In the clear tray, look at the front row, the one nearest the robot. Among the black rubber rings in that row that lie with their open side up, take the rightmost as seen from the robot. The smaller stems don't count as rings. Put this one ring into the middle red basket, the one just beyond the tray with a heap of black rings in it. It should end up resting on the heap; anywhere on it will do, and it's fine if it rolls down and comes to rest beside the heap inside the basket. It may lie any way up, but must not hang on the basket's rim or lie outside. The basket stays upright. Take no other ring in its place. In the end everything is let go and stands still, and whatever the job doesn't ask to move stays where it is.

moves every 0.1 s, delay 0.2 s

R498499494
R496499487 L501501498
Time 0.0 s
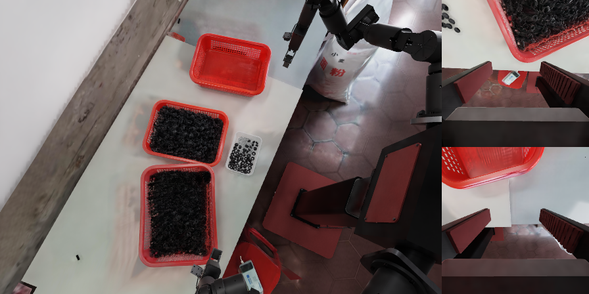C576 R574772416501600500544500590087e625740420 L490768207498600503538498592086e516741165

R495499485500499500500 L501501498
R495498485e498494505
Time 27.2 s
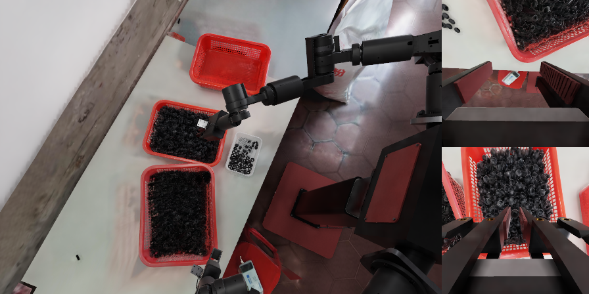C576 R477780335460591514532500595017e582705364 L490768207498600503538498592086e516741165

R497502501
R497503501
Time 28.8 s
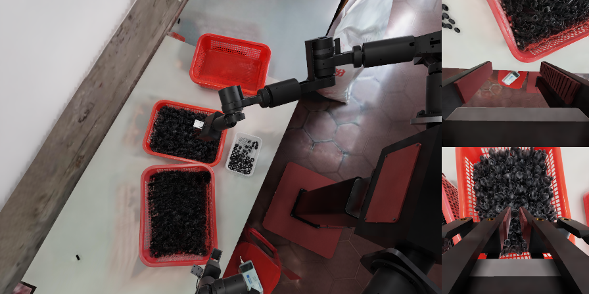C576 R473784336459590514532500595017e582702360 L490768207498600503538498592086e516741165

R498501500
hold
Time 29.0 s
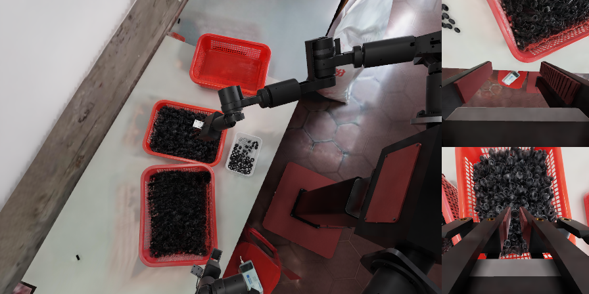C576 R473784336459590514532500595017e582702359 L490768207498600503538498592086e516741165

hold
hold
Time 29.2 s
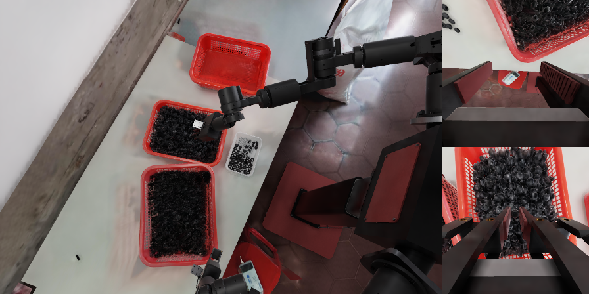C576 R472785336459590514532500595017e582702359 L490768207498600503538498592086e516741165

hold
R500500500
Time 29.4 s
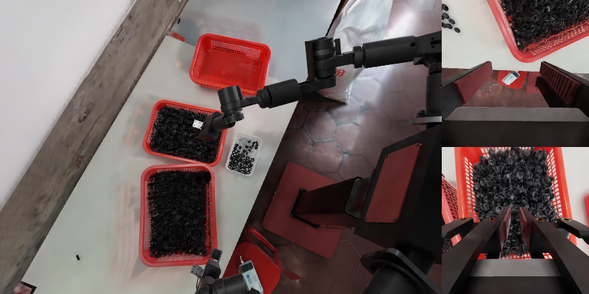C576 R472785336459590514532500595016e582702359 L490768207498600503538498592086e516741165

R500502500
R500503500
R500503500
R501503500
R500502500
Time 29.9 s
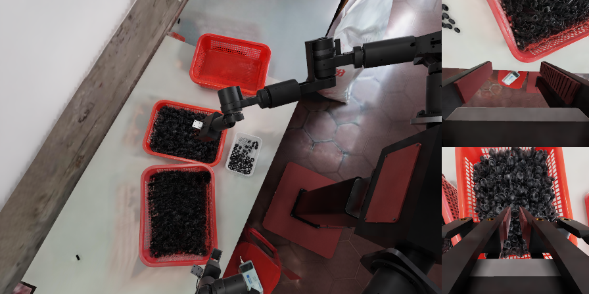C576 R472785336459590514532500595016e582702359 L490768207498600503538498592086e516741165

R500502500
R500502500
R500503500
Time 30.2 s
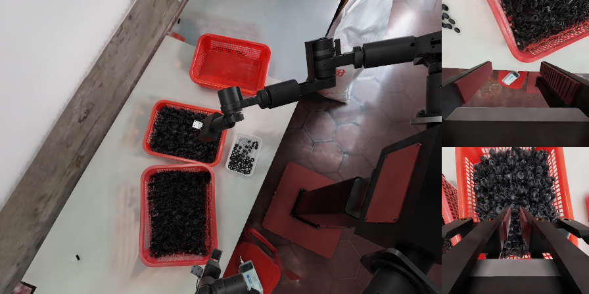C576 R472785336459590514532500595016e582702359 L490768207498600503538498592086e516741165

R500503501
R500503500
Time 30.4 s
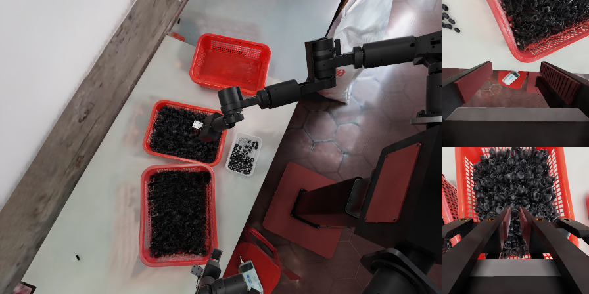C576 R472786336459590514532500595016e582702358 L490768207498600503538498592086e516741165

R500503500
hold
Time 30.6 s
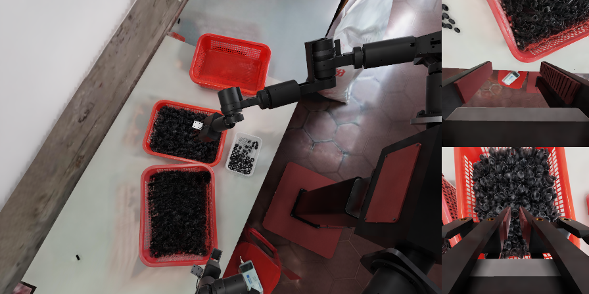C576 R472786336459590514532500595016e582702358 L490768207498600503538498592086e516741165

hold
R500502500
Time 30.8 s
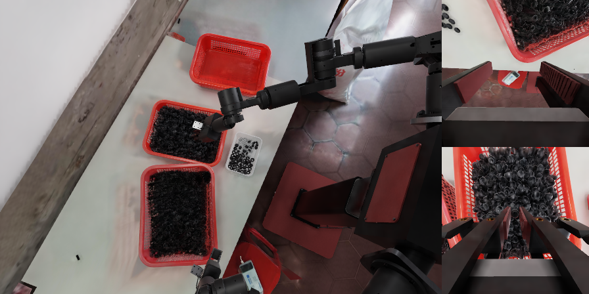C576 R472787336459590514532500595016e582702358 L490768207498600503538498592086e516741165

R500503500
R500503500
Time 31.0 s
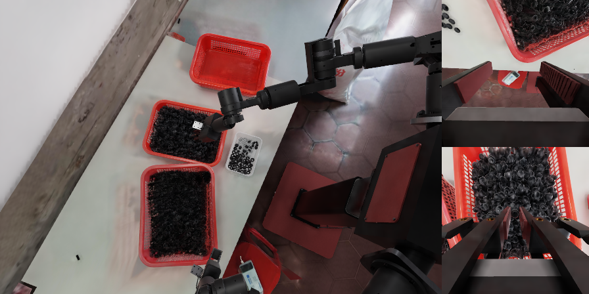C576 R472787336459590514532500595016e582702358 L490768207498600503538498592086e516741165

R500503501
R500500500
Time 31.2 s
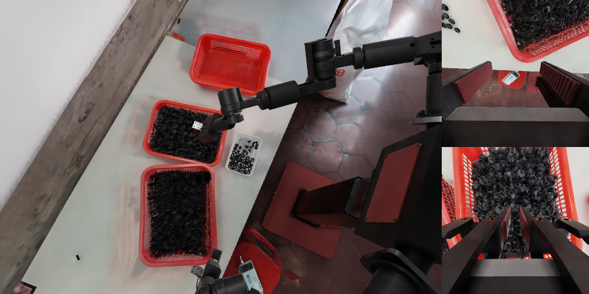C576 R472787336458590514532500595016e582702358 L490768207498600503538498592086e516741165

R500500500
R501500500
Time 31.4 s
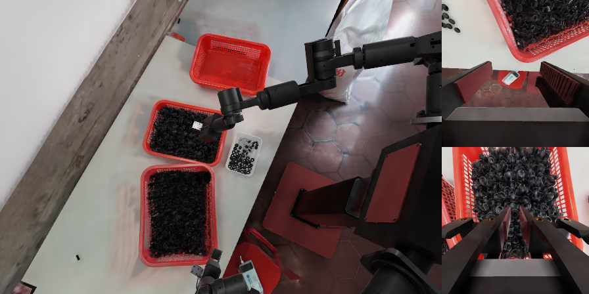C576 R472787336458590514532500595016e582702358 L490768207498600503538498592086e516741165

R501499501
hold
hold
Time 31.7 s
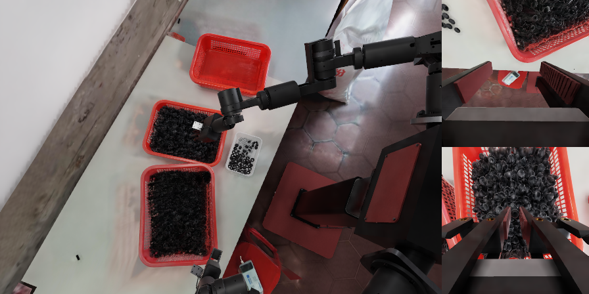C576 R472787336458590514532500595016e582702358 L490768207498600503538498592086e516741165

hold
hold
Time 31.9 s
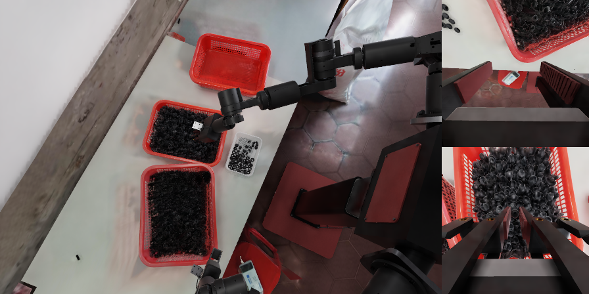C576 R472787336458590514532500595016e582702358 L490768207498600503538498592086e516741165

R501501500500500500519
R501500500500500500519
R500500500500500500515
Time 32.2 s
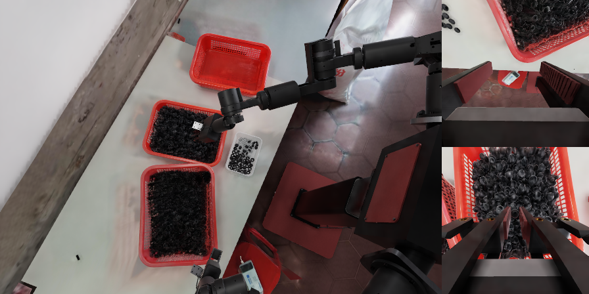C576 R472787335458590514532500595018e582702358 L490768207498600503538498592086e516741165

hold
hold
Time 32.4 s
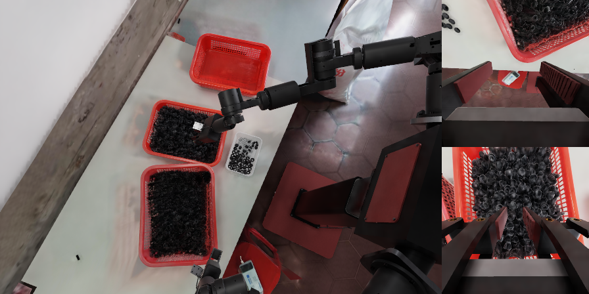C576 R472788335459590514532500595032e582703358 L490768207498600503538498592086e516741165

hold
hold
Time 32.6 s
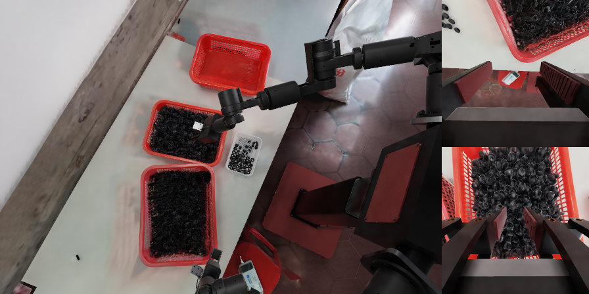C576 R472788335459590514532500595033e582703358 L490768207498600503538498592086e516741165

R504492498500500500516
R509484497500500500516
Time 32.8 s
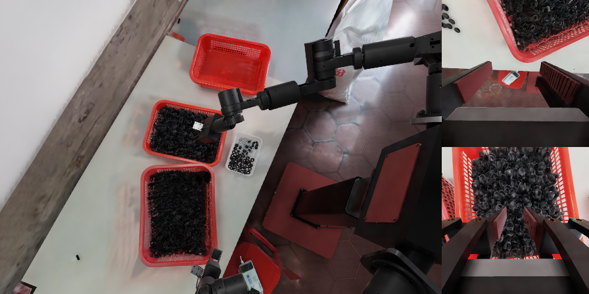C576 R472788335459590514532500595033e582703358 L490768207498600503538498592086e516741165

R513475495500500500512
R516470495
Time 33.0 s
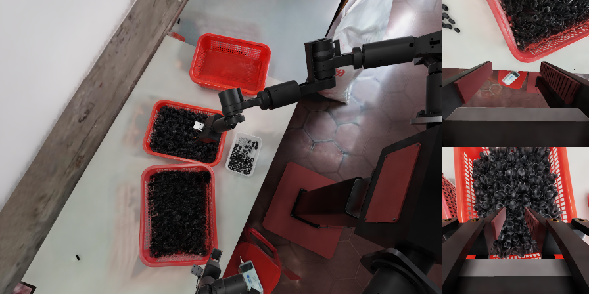C576 R473785335459590514532500595041e582703360 L490768207498600503538498592086e516741165

R516468495
R516468495
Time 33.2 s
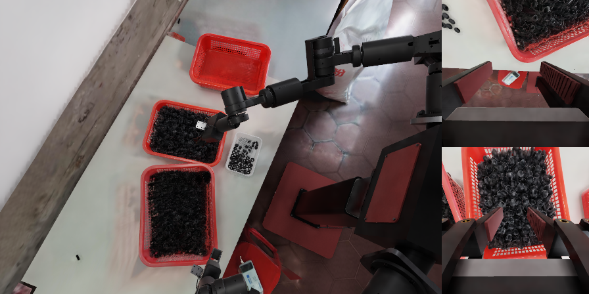C576 R477778333459590514532500595048e582704363 L490768207498600503538498592086e516741165

R509482497
R502494499
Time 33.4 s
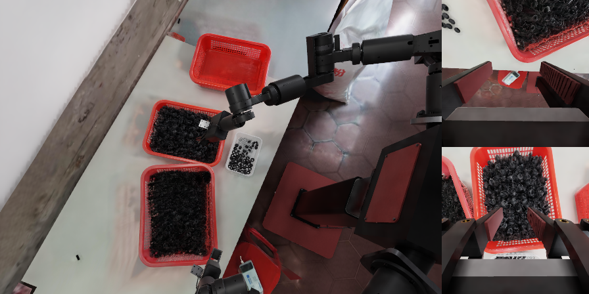C576 R480773333459590514532500595048e582704365 L490768207498600503538498592086e516741165

hold
hold
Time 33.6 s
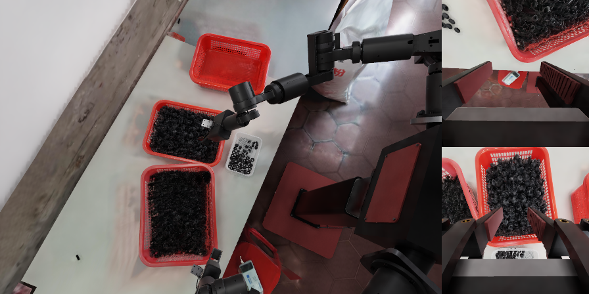C576 R482770332459590514532500595048e582704366 L490768207498600503538498592086e516741165

hold
hold
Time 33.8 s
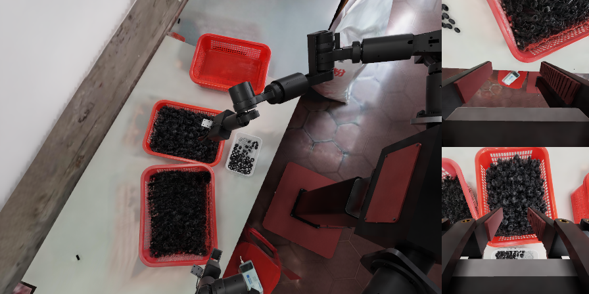C576 R482770332459590514532500595048e582704366 L490768207498600503538498592086e516741165

hold
hold
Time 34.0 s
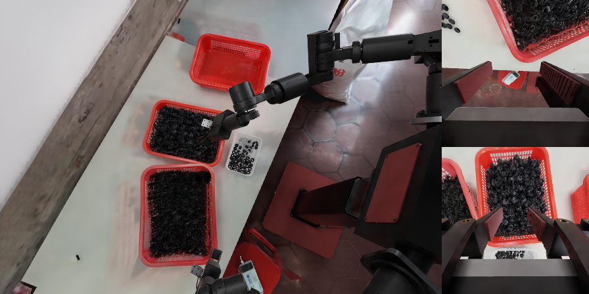C576 R482770332459590514532500595048e582704366 L490768207498600503538498592086e516741165

hold
hold
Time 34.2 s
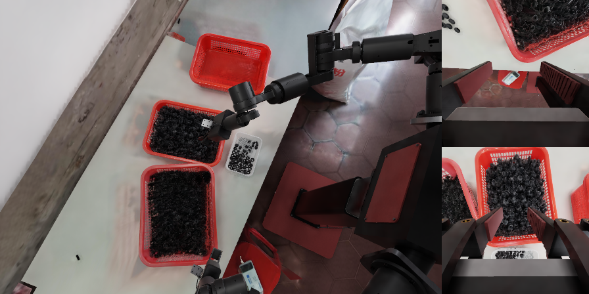C576 R482770332459590514532500595048e582704366 L490768207498600503538498592086e516741165

hold
hold
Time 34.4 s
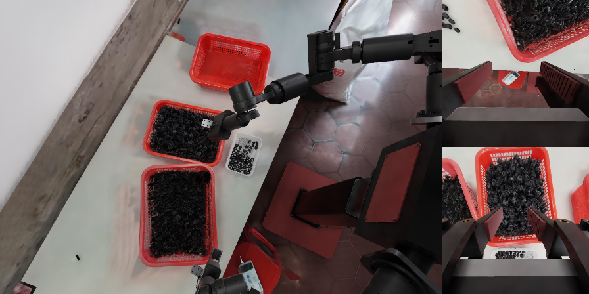C576 R482770332459590514532500595048e582704366 L490768207498600503538498592086e516741165

hold
hold
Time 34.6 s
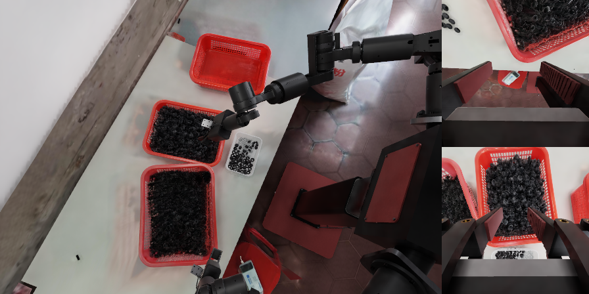C576 R482770332459590514532500595048e582704366 L490768207498600503538498592086e516741165

done
